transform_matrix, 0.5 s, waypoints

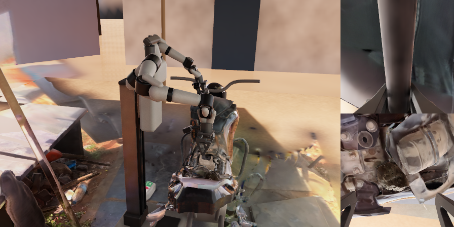R 435 -363 1021, 0 -17 -99, 0 99 -17, 89. L 256 431 1057, 22 4 -97, -97 1 -22, 23. Base. Camera 664 -1639 1674, -28 90 -34, 95 30 0
right matrix: -1.000 -0.004 -0.002 0.435 -0.004 0.985 -0.171 -0.363 0.002 -0.171 -0.985 1.021; gripper: 0.089
left matrix: 0.000 -0.975 0.224 0.256 -0.999 0.009 0.041 0.431 -0.042 -0.224 -0.974 1.057; gripper: 0.023
base: 0.000 0.000 0.000

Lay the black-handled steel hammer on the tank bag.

right matrix: -1.000 -0.003 -0.001 0.435 -0.003 0.985 -0.170 -0.364 0.002 -0.170 -0.985 1.021; gripper: 0.090
left matrix: 0.014 -0.974 0.224 0.257 -0.999 -0.004 0.042 0.434 -0.040 -0.225 -0.974 1.043; gripper: 0.012
